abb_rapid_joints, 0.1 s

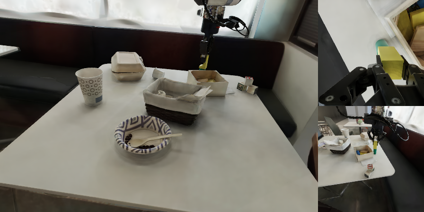R joints -20 43 -21 -86 17 126 -51, 574 -420 105, 0 1 -100, -8 100 1, 30. Camera 297 407 358, 44 -73 -52, -83 -55 5
MoveAbsJ [-19.7,43.2,-21.1,-85.5,17.5,125.6,-51.0], vmax, fine, tool0;
g_MoveTo 30.1;

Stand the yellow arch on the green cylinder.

MoveAbsJ [-19.9,43.7,-21.0,-85.1,17.6,125.7,-51.0], vmax, fine, tool0;
g_MoveTo 60.3;
